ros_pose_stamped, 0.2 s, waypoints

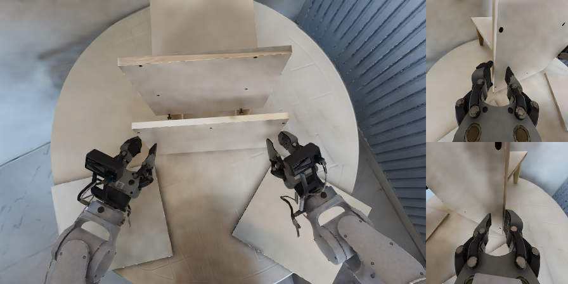R 412 -136 140, 83 51 -23, 50 -86 -10, 27. L 394 147 166, 88 -42 -21, -40 -91 10, 26. Camera 300 -7 896, 14 1 -99, 0 -100 -1
right_pose: {position: {x: 0.4117, y: -0.1361, z: 0.1400}, orientation: {x: -0.765, y: -0.177, z: -0.587, w: 0.198}}
right_gripper: {position: 0.0266}
left_pose: {position: {x: 0.3939, y: 0.1469, z: 0.1662}, orientation: {x: 0.768, y: -0.131, z: 0.604, w: 0.168}}
left_gripper: {position: 0.0262}

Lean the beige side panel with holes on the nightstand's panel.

right_pose: {position: {x: 0.4121, y: -0.1205, z: 0.1458}, orientation: {x: -0.755, y: -0.181, z: -0.591, w: 0.220}}
right_gripper: {position: 0.0220}
left_pose: {position: {x: 0.3959, y: 0.1265, z: 0.1688}, orientation: {x: 0.761, y: -0.140, z: 0.606, w: 0.185}}
left_gripper: {position: 0.0221}
